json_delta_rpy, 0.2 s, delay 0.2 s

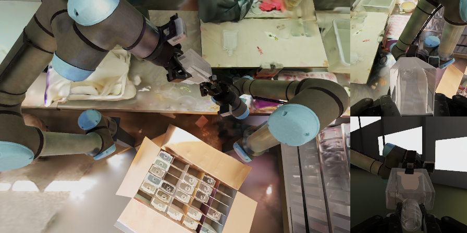R 101 -74 529, 13 67 73, 9 -74 66, 28. L 81 -4 610, 16 -57 -81, -98 -19 -6, 50. Camera -218 11 1063, 30 2 -96, 6 -100 0

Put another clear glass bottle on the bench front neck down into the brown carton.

{"right": {"position": {"x": 0.5, "y": 0.5, "z": 0.4}, "grip": 0.77}, "left": {"position": {"x": -0.2, "y": 0.1, "z": 0.4}, "rotation": {"roll": -0.2, "pitch": -0.2, "yaw": 0.0}, "grip": 0.10}}
